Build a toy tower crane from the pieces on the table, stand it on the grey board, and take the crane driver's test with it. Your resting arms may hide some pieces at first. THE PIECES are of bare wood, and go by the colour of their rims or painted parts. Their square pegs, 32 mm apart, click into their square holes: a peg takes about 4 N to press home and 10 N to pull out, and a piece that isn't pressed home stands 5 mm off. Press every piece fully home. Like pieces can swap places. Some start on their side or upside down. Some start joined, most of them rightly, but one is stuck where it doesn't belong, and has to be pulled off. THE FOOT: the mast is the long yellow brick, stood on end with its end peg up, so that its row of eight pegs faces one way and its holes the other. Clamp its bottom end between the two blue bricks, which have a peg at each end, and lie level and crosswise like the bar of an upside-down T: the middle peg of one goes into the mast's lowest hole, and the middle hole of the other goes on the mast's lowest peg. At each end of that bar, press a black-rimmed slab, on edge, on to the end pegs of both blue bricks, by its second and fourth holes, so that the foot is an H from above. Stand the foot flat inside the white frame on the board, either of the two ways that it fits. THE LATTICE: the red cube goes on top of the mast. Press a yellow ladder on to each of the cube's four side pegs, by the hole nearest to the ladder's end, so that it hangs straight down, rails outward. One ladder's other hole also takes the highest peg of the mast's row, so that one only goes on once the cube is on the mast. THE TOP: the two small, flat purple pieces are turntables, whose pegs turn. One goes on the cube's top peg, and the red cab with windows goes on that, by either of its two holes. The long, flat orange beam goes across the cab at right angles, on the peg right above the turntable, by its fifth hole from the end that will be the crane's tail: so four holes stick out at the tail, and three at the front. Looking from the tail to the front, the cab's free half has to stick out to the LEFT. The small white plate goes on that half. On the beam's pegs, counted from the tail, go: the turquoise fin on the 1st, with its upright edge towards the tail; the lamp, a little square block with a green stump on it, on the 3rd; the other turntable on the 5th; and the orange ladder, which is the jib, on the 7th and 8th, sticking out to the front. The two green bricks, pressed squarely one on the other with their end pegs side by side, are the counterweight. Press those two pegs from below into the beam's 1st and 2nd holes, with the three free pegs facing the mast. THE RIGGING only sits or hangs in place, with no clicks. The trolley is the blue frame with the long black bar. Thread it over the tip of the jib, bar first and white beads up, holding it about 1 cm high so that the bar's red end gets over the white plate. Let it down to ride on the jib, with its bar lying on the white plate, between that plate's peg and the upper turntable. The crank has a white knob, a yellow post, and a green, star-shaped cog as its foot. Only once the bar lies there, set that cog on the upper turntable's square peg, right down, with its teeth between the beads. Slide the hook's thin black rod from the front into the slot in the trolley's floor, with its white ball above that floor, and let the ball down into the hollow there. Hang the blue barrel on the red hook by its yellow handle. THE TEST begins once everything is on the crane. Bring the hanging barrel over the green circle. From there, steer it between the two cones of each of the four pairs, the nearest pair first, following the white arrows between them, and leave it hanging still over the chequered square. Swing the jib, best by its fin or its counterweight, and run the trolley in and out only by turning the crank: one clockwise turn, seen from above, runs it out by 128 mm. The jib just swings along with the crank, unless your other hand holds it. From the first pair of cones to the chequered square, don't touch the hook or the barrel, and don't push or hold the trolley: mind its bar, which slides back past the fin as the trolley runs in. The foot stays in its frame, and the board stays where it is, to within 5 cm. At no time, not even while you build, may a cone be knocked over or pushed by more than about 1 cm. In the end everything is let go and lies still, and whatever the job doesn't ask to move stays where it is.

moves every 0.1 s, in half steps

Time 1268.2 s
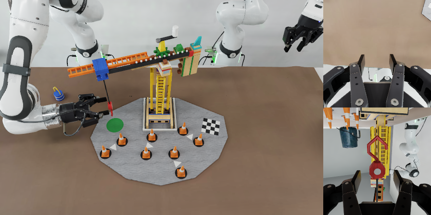C554 R453682382596500528472499596063e401605452 L631647430500600499401500490050e611586548

R425502483500502502509
R401504480500502504509
R376510499502508512508
R361512519501512518500
R356516555503520528500
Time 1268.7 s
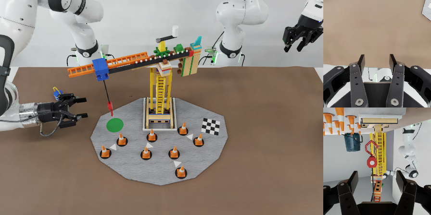C554 R431684382597507524476495597072e395605452 L631647430500600499401500490050e611586548

R359512585503528536500
R366506611500538540500
R373502629496546542500
R378498641495550538500
R384498646495554534500
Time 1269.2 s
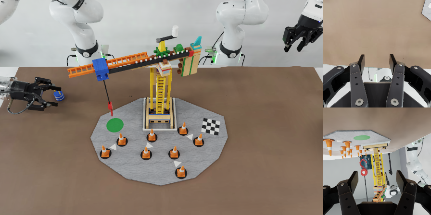C554 R399690399594534504500488599072e389592471 L631647430500600499401500490050e611586548

R386502646493556530500
R388506642493558526500
R393510636491558522500
R397512628489558518500
R420522605490550512500
